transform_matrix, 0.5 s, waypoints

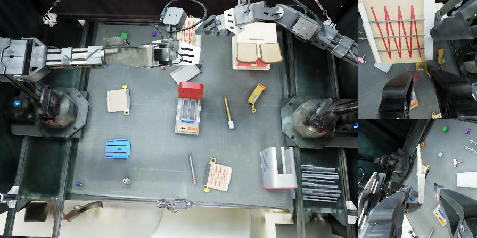R 181 -43 331, 8 85 -51, 46 -49 -74, 40. L 128 -20 292, 47 -49 -73, -32 -87 38, 18. Camera -277 1 1035, 26 2 -97, 4 -100 -1
right matrix: 0.885 0.459 0.083 0.181 0.174 -0.490 0.854 -0.043 0.432 -0.741 -0.513 0.331; gripper: 0.040
left matrix: 0.822 -0.316 0.474 0.128 -0.050 -0.870 -0.491 -0.020 0.568 0.380 -0.730 0.292; gripper: 0.018

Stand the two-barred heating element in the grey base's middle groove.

right matrix: 0.884 0.461 0.082 0.181 0.176 -0.489 0.854 -0.039 0.434 -0.741 -0.513 0.329; gripper: 0.039
left matrix: 0.824 -0.319 0.469 0.128 -0.054 -0.867 -0.495 -0.020 0.564 0.383 -0.732 0.291; gripper: 0.000
